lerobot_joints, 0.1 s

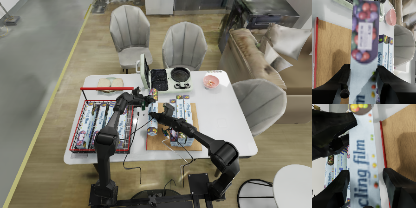R joints 38 99 -72 22 13 37, 384 29 193, 58 56 -59, -4 -71 -71, 54. L joints -12 119 -108 -48 58 1, 482 51 197, 31 -68 -67, -4 -71 70, 36. Camera -118 30 1055, 57 -1 -82, -4 -100 -1
{"right_j1.pos": 37.5, "right_j2.pos": 99.4, "right_j3.pos": -72.0, "right_j4.pos": 21.6, "right_j5.pos": 13.2, "right_j6.pos": 37.0, "right_grip.pos": 64, "left_j1.pos": -11.8, "left_j2.pos": 119.3, "left_j3.pos": -107.5, "left_j4.pos": -47.6, "left_j5.pos": 57.6, "left_j6.pos": 0.8, "left_grip.pos": 44}

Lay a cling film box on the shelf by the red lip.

{"right_j1.pos": 37.5, "right_j2.pos": 100.4, "right_j3.pos": -73.0, "right_j4.pos": 23.6, "right_j5.pos": 12.7, "right_j6.pos": 35.1, "right_grip.pos": 26, "left_j1.pos": -11.7, "left_j2.pos": 119.3, "left_j3.pos": -107.6, "left_j4.pos": -47.6, "left_j5.pos": 57.8, "left_j6.pos": 1.0, "left_grip.pos": 26}
